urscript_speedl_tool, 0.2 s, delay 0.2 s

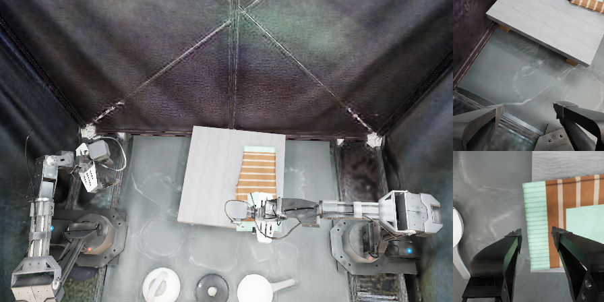R 95 1088 241, -27 96 2, 7 0 100, 33. L -356 989 385, 53 82 22, 40 -2 -92, 60. Camera 1234, 0 91 42, 100 0 0

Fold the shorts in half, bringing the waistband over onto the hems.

speedl(in_tool([0.001, 0.002, -0.001, 0.00, 0.00, 0.00]), a=5) # right
rq_move(117) # right
speedl(in_tool([0.000, 0.000, 0.000, 0.00, 0.00, 0.00]), a=5) # left
rq_move(0) # left
